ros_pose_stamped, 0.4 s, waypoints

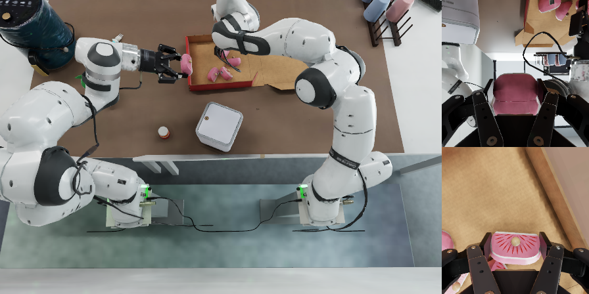R 617 5 27, 2 9 -100, 91 -42 -2, 64. L 392 137 246, 6 -91 -40, 100 6 1, 64. Camera -156 16 1131, 27 0 -96, -1 -100 0
right_pose: {position: {x: 0.6171, y: 0.0046, z: 0.0274}, orientation: {x: -0.841, y: -0.540, z: -0.031, w: 0.031}}
right_gripper: {position: 0.0640}
left_pose: {position: {x: 0.3923, y: 0.1366, z: 0.2461}, orientation: {x: 0.577, y: 0.606, z: -0.373, w: 0.401}}
left_gripper: {position: 0.0641}

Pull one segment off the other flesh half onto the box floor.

right_pose: {position: {x: 0.6178, y: 0.0038, z: 0.0203}, orientation: {x: -0.842, y: -0.538, z: -0.031, w: 0.023}}
right_gripper: {position: 0.0240}
left_gripper: {position: 0.0242}
